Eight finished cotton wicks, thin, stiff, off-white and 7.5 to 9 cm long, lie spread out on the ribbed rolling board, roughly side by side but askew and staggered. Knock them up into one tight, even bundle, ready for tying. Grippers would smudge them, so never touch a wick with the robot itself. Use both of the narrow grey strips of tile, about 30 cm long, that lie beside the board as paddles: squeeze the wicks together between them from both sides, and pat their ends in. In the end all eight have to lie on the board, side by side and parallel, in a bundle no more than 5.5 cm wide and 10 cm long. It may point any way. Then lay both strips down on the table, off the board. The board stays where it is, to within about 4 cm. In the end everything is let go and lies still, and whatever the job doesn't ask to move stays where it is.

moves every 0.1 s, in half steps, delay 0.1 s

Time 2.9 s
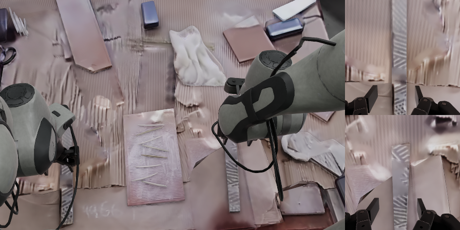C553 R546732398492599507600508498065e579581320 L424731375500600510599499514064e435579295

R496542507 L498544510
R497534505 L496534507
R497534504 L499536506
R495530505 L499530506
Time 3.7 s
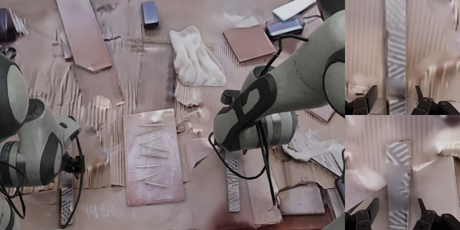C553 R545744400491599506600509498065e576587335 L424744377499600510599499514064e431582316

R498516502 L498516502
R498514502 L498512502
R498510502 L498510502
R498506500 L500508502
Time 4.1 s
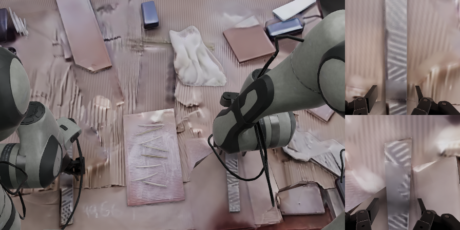C553 R545747400491599506600509498065e575588338 L424747377499600510599499514064e431584320

R500506500500500500460 L500506502500500500460
R500504500500500500460 L500504502500500500460
R500502502500500500460 L498502502500500500460
R500500502500500500460 L498502500498500500460
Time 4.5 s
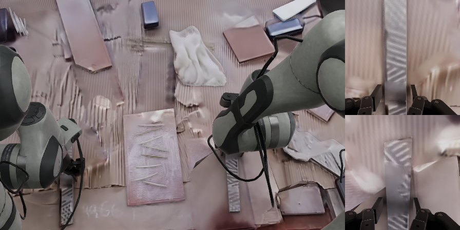C553 R545747400491599506600509498044e575589338 L424747378499599510599499514040e430584321

R500502500500500500460 L498502500498500500460
R500502500500500500463 L498502500500500500464
R500502500500500500463 L498502500500500500464
R500502500500500500463 L500502500500500500464
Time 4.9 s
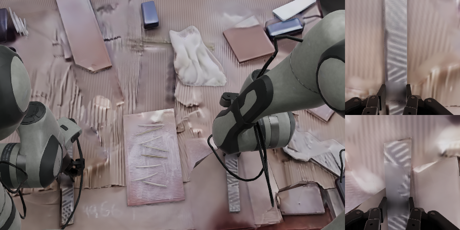C553 R545747400491599506600509498038e575589338 L424747378500600510599499514035e430584321

hold
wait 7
R500490500 L500488500
R498478498 L500476500
R495460493500506500490 L500454502500508500490
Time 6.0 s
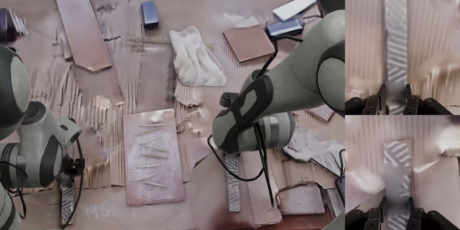C553 R545746400491599506600509498038e575588336 L424746378500600509599499514035e431583318

R492448488500512500490 L501444504502514502490
R486454479498524500490 L508442512502528502490
R483464474498536500490 L512446521499540504490
R478474467498542500490 L518454539499546504490
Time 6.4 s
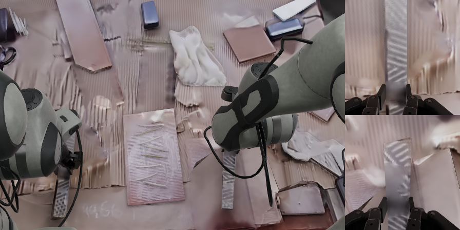C553 R542738397492599506598509480038e576584327 L425735380500600510600501494035e434580307

R473476462498546500490 L522460552499550506490
R470484459498548500490 L527478559501552506490
R468490459498548500490 L528490561499550506490
R470496459498546500490 L529500565501550504490
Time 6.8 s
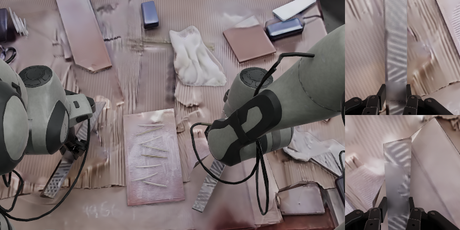C553 R535735389494600507585509447038e576582321 L431730391499600510590505457035e435580307

R470494459500546500490 L529498565501550504490
R468494459500548500490 L529496565501550504490
R468494459500548500490 L530498563499552506490
R468498459498546500490 L529498565499552506490
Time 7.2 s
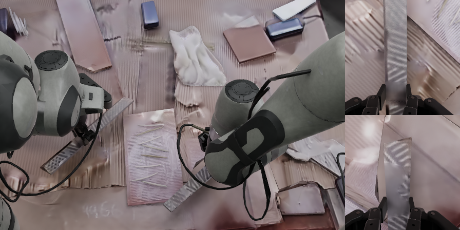C553 R529735380496600507561508421038e575581318 L437730405500599510567508426035e435582317

R469498461498546500490 L529500565501550506490
R470504459498548500490 L529502565501550506490
R469506461500548500490 L530506563501552506490
R473512464498542500490 L527512559499546504490
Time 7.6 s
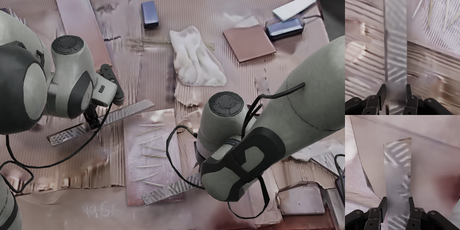C553 R522736372498600506530506405038e573581317 L443731418499599511534510407035e435586326

R476514470498538500490 L522516552499542504490
R482516480500532500490 L515518538499534504490
R485516485502526498490 L514516531502528502490
R490516490502512500490 L510516522502514502490
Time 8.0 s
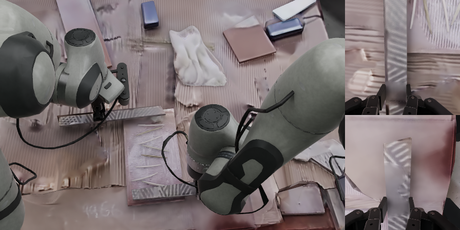C553 R518740366500600505506505400038e570582319 L447735426500599510508510401035e435590335

R491516494 L506514520
R496508499 L504508511
L503498507
R499496504 L500494502
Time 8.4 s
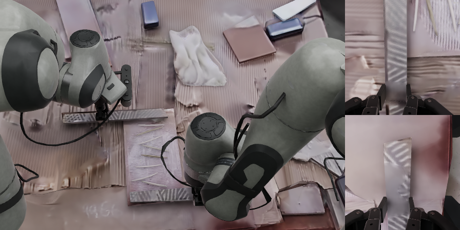C553 R517743365500600505505505400038e568584321 L448738428500599510507510401035e434593338

R502496502 L500494502
R502496502 L500494500
L500494500
L500496500
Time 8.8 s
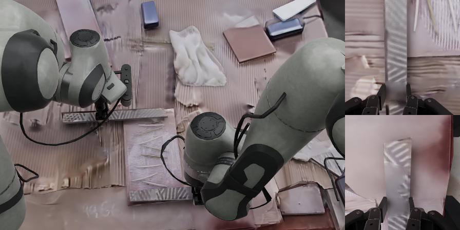C553 R517742365499600506505506400038e568583321 L448737428499599511507511401035e435592338

hold
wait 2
R500510502498502498490 L500510502
R499522504499502494490 L500520502499500504490
R497522504500500492490 L499522504
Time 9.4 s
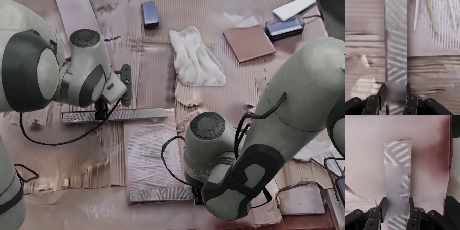C553 R518744365502600505504505400038e568584322 L448739428498599510507511401035e435593338

R495514503501500494490 L501514504501500506490
R498502508 L500504500
R499500514501500496490 L500502490499500506490
R499500524 L502502480
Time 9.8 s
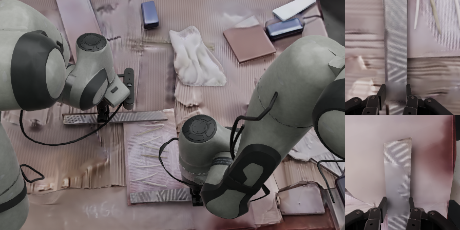C553 R517745366504600506504506400038e566585325 L448741428495599511507511401035e436594340

R496500528 L499502475
R496502528e485506503 L501502474
R498502528e485506503 L501502476
R493500525 L501502476
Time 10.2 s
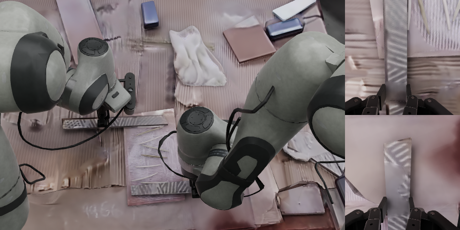C553 R517745372506600506505506400038e565586326 L448741424494599510506510401035e437593338

R497500526 L501502476
R500500529 L501502476
R495500523498500498490 L503502476
R494500521 L503502478
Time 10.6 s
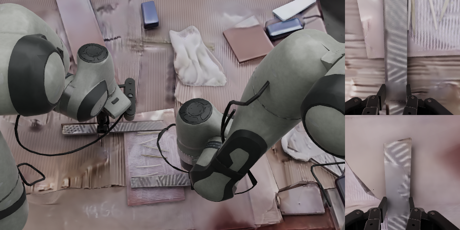C553 R516744378506600506505506400038e564587327 L449741418494599510506510401035e437591335

R495500523 L500502480
R497502524 L500502480
R497502522 L501502478502500502490
R496500520 L503502478
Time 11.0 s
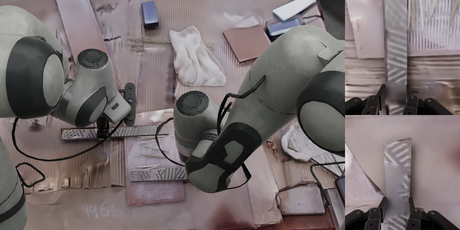C553 R516744383507600506505506400038e563588329 L449742414494599510507511401035e438590334

R496500520 L503502478
R497500522 L500502480
R496502520 L500502482
R496502511 L500500490
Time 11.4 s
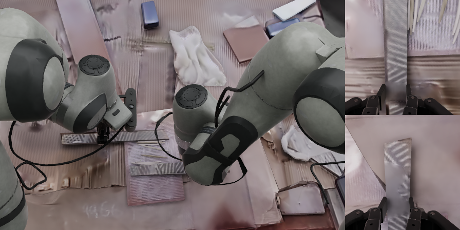C553 R516744386507600506505506400038e563588330 L449742411493599511506511401035e438589332

R496502507 L502500492
R496502509 L500500490
R498500512 L500500488
R497500514 L501500486
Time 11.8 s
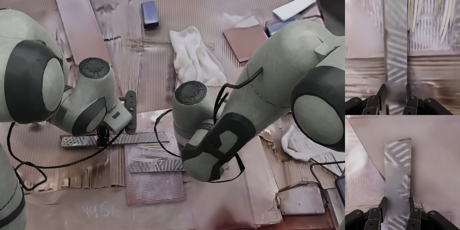C553 R515744389507600506505506400038e562589331 L450742408493599511506511401035e438588331

R498500512 L500502488
R496502511 L500502490
R497504505 L501500496
R498504500
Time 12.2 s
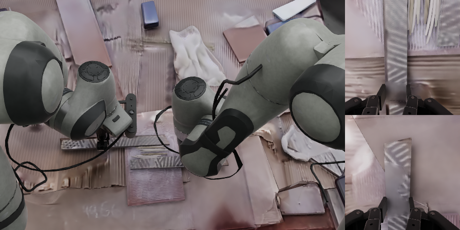C553 R515743391507600506505506400038e562589332 L450742407493599511506511401035e438588330

hold
hold
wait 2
R500500490 L498498508
R499498484500500502490 L499496514500498502490
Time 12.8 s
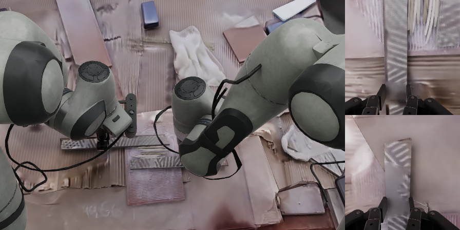C553 R515744391507600506505505400038e563589332 L450742407493599511506511401035e438588330

R502486480499496506490 L496484518498496500490
R506474483500492508490 L497476514499492494490
R515478505499476504490 L490482488500478492490
R519490526500464498490 L483496464501464494490
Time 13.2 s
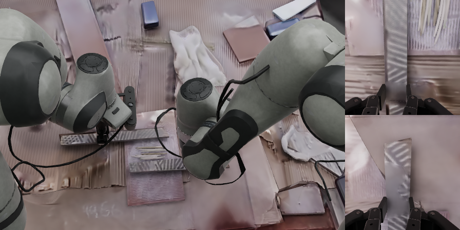C553 R516741388503600506511505401038e565587330 L449739409494599510513511401035e438587329

R517500544501460496490 L488508449500460498490
R514498548501458496490 L493504454501460496490
R512494550499454496490 L493502447501454496490
R511494555499450496490 L493502443501450496490
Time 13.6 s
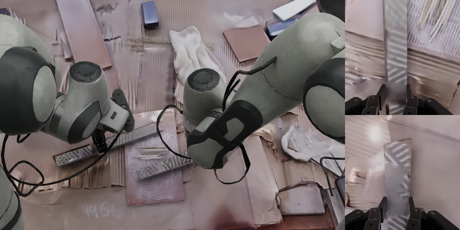C553 R520740396504600507540505409038e567588332 L446739400494599508542510410035e438585324

R505496562499450496490 L503506437501450496490
R501498562501450496490 L506504440501452496490
R493496562501450496490 L513504439501452496490
R489494563499452496490 L517504438501450496490
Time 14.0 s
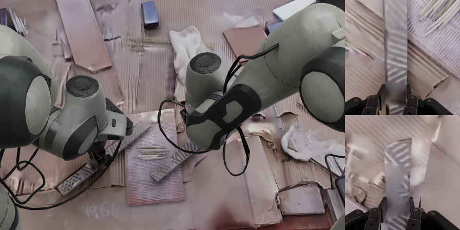C553 R521739408504600509571503430038e568590338 L446740387494600506572508432035e438583318

R480494565499452496490 L527504440501450496490
R474494566499450496490 L531504441501450496490
R467496562501450496490 L539504443501452496490
R463496560499450496490 L544504444501452494490
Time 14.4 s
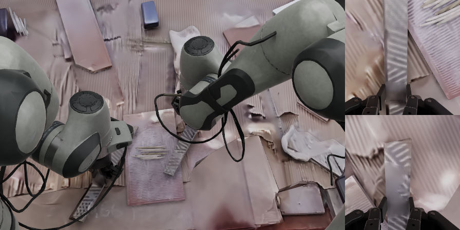C553 R516738421503599510592501461038e568595345 L451741375495600504593506463035e438581312

R458496555501454496490 L547504453501454494490
R457498548499460496490 L545502458501458496490
R464498535501468496490 L541502470500466498490
R468498528499474496490 L537502477500474498490
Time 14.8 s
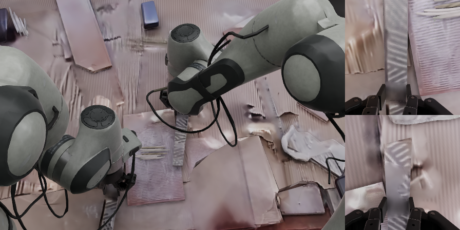C553 R507737432502599511600498495038e566601352 L461742364497600503600503497035e440580308

R480502518500482498490 L523504486500482498490
R485506513500488498490 L518508492500488498490
R494506507502494500490 L509508496500494498490
R497502505 L504506499
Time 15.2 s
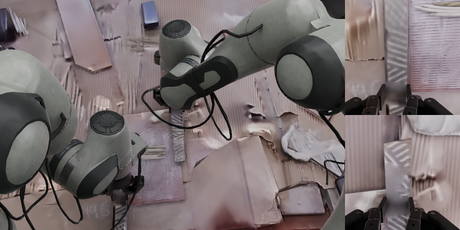C553 R504738435502599511600497504038e565603355 L465743362497600503600503507035e441580308

hold
hold
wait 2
R500506500 L500506502498500500490
R500514500504500499490 L502514502496500499490
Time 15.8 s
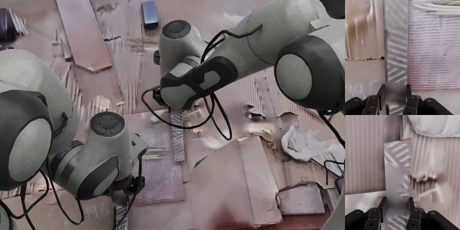C553 R504738435502599511600497505038e565604355 L465744362498600503600502507035e442581310

R500516502 L502518502494500499490
R500514502506500499490 L502514502
R497506504 L504506503496500499490
R494502501506500501490 L508502502
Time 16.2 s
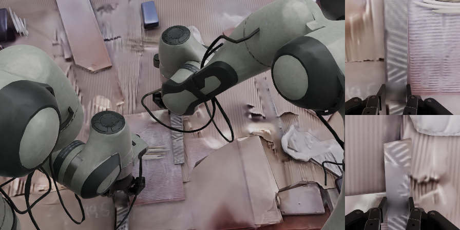C553 R504741435502599514600497505038e564605355 L465746363498600500600502507035e443582313

R486500499 L514502501496500501490
R484500499 L516502499
R490500500 L513502499
R491500502 L511502498
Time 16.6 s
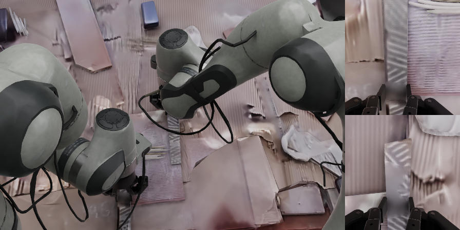C553 R501740435501599516600498505038e563605355 L467746363498600499600503507035e444582314

R489502502502500498490 L511502498498500500490
R489502502 L513502499
R490502500 L512502500
R491500502 L510502500
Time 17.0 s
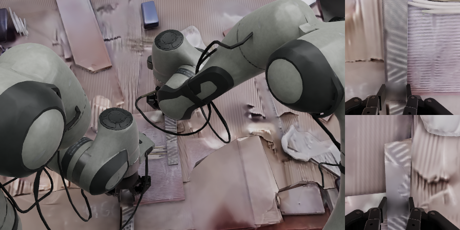C553 R499741434501599517600498505038e562605355 L469746363498600498600502507035e444582314

R493500503 L508502500
R496500501 L505502497
hold
hold
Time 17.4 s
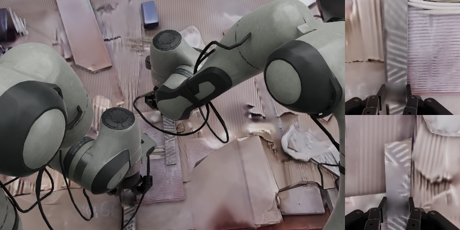C553 R498741435501599517600498505038e562605355 L470746363498600498600502507035e445582315

hold
hold
hold
hold
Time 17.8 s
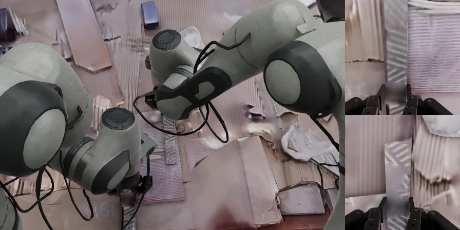C553 R498741435502599517600497505038e562605355 L470746363498600498600502507035e445582314

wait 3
R508496502 L494496501498498500490
R516492501498500500490 L486490499
R516484501 L484478501
R511478496 L485470501
R507472497498494502490 L481462514
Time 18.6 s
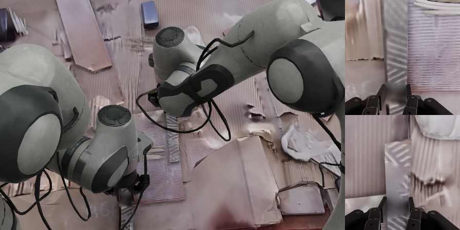C553 R500739436502599517600497505038e563604355 L468744363498600497600502508035e443581311

R510470500498490502490 L470458528
R515472515498482502490 L451466557500498498490
R516476520496474501490 L442480574502496498490
R514484530494470501490 L436496593
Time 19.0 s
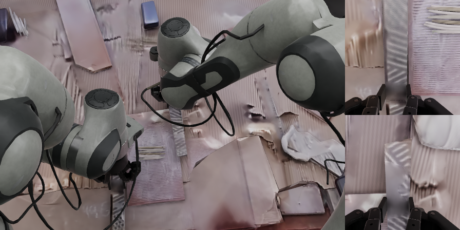C553 R503733438500599516598497518038e567603354 L459737372499600498600501510035e440580307

R517490538495468503490 L434502599502498500490
R514504540495466503490 L433500605500496500490
R513514535495466503490 L430500602500496498490
R508520530495470503490 L436502591
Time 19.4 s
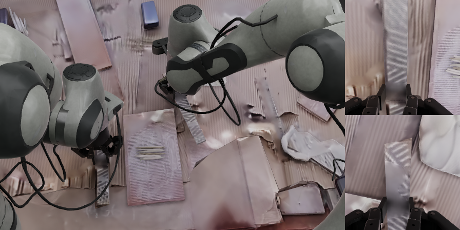C553 R506733446496599513592498538038e571605358 L448737390499600499599501512035e438582317

R505524524495472503490 L444506582502498498490
R504528511496480501490 L458516563
R501530506498490502490 L467522552
R497522504 L477526530
